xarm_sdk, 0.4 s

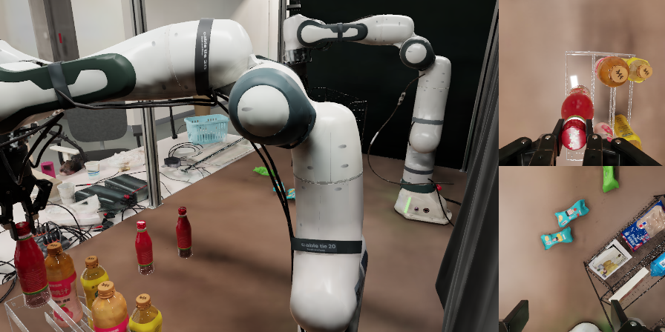R 499 -444 443, -17 -5 -98, 6 -100 4, 88. L 550 764 384, -1 1 -100, -14 -99 -1, 27. Camera -169 1082 762, 49 -80 -35, -85 -53 0
right.set_servo_cartesian([499.5, -443.8, 442.7, 177.6, 9.7, 3.1])
right.set_gripper_position(850)
left.set_servo_cartesian([549.7, 764.1, 383.7, -179.7, 0.6, -8.0])
left.set_gripper_position(264)

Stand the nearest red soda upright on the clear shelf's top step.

left.set_servo_cartesian([557.1, 768.6, 368.7, -180.1, 0.2, -8.6])
left.set_gripper_position(2)
